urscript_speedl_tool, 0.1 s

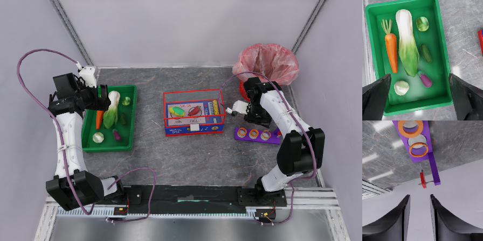R 346 796 433, 28 96 4, 33 -14 93, 27. L -352 690 491, 10 64 76, 99 1 -14, 81. Camera 949, -2 87 49, 100 3 0

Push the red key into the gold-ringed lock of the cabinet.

speedl(in_tool([-0.013, 0.014, 0.065, 0.07, -0.31, -0.39]), a=5) # right
rq_move(173) # right
speedl(in_tool([0.000, 0.000, 0.000, 0.00, 0.00, 0.00]), a=5) # left
rq_move(0) # left
